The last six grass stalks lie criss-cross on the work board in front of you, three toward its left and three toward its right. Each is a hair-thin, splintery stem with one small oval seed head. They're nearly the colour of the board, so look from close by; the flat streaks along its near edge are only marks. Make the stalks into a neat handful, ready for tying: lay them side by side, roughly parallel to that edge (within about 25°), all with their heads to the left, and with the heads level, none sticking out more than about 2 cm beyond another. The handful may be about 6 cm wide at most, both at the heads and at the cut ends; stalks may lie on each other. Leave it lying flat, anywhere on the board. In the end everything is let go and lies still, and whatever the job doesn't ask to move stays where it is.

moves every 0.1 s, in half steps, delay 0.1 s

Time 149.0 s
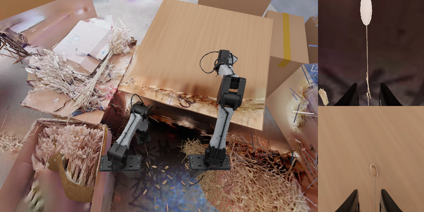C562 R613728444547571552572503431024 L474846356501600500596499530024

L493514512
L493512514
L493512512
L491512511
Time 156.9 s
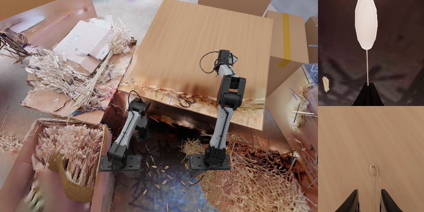C562 R613728444547571552572503431024 L473838360500600498590500543001

L500498506
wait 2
L498488500500494500500
L498474500502490500500
L500448502502478500500
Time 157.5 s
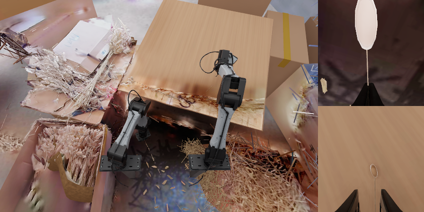C562 R613728444547571552572503431024 L473837360500600498590500544001

L500430506504470500500
L501412512506458500500
L503402514506452500500
L501396512506446500500
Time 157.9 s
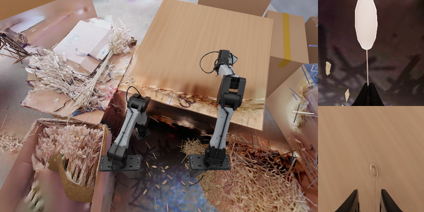C562 R613728444547571552572503431024 L473824360500600499581500558001

L499396508504444500500
L496396500502444502500
L494398494500444502500
L493396491498448502500
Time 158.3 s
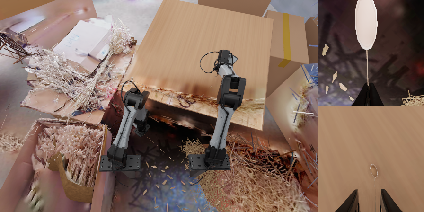C562 R613728444547571552572503431024 L473805362501600503563497578001

L493394489498454502500
L493392487496462504500
L493392487496470504500
L493392483494478504500
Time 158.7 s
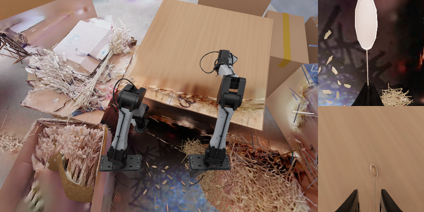C562 R613728444547571552572503431024 L474787363502600505546495589001

L492392477492484505500
L490394471490490505500
L488394469488496505500
L488394467486498505500
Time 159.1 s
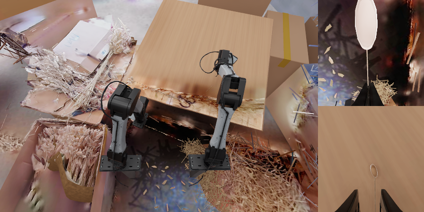C562 R613728444547571552572503431024 L474767365502600508540492591001

L488396465485500507500
L490394469486500505500
L492390475488500505500
L493388479490500505500
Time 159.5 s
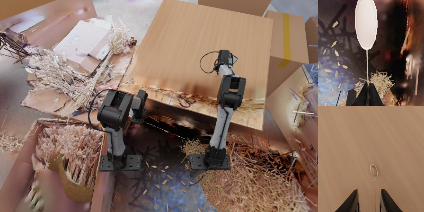C562 R613728444547571552572503431024 L473749363502600506540494591001

L494386477488500505500
L494388477488500505500
L491388479488500505500
L492390497490502503500
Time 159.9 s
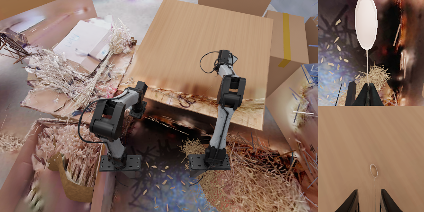C562 R613728444547571552572503431024 L474731364502600506540494592001

L491392515492502501500
L490416555496504500500
L486440587498504498500
L484484613498506496500
